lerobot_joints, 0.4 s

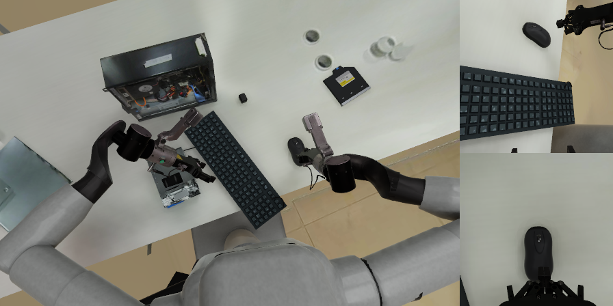R joints 90 81 -128 -133 109 18 -51, 315 -273 99, 44 -1 -90, 11 -99 7, 0. L joints -71 52 91 -98 -73 55 -42, 307 68 146, -31 -62 -72, -73 -32 60, 71. Camera 174 19 1006, 20 -4 -98, -20 -98 0
{"right_j1.pos": 90.5, "right_j2.pos": 81.2, "right_j3.pos": -128.3, "right_j4.pos": -133.4, "right_j5.pos": 109.2, "right_j6.pos": 18.0, "right_j7.pos": -51.5, "right_grip.pos": 0, "left_j1.pos": -70.7, "left_j2.pos": 51.8, "left_j3.pos": 90.8, "left_j4.pos": -98.0, "left_j5.pos": -73.3, "left_j6.pos": 55.5, "left_j7.pos": -42.1, "left_grip.pos": 100}

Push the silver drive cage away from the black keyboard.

{"right_j1.pos": 90.5, "right_j2.pos": 81.2, "right_j3.pos": -128.3, "right_j4.pos": -133.4, "right_j5.pos": 109.2, "right_j6.pos": 18.0, "right_j7.pos": -51.5, "right_grip.pos": 0, "left_j1.pos": -88.3, "left_j2.pos": 41.8, "left_j3.pos": 110.7, "left_j4.pos": -104.3, "left_j5.pos": -72.4, "left_j6.pos": 53.3, "left_j7.pos": -28.1, "left_grip.pos": 100}
